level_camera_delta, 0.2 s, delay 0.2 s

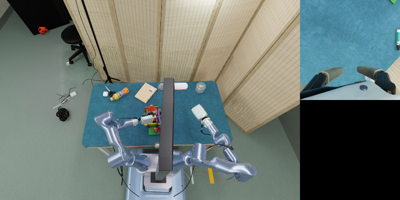R 343 1133 523, 3 95 32, -55 -25 79, 25, tips -6 73 133, -4 121 140, -12 86 85, -30 86 81, -49 91 78. L -28 1223 560, 4 51 86, 99 12 -12, 31, tips -8 68 135, -6 123 142, 5 86 85, 23 87 81, 41 93 78. Camera 1403, -1 87 49, 100 1 0

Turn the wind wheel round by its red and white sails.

R500500500500500500503i500500500r500500500l500500500 L501530462498499500499t500499500i500501500m500500500
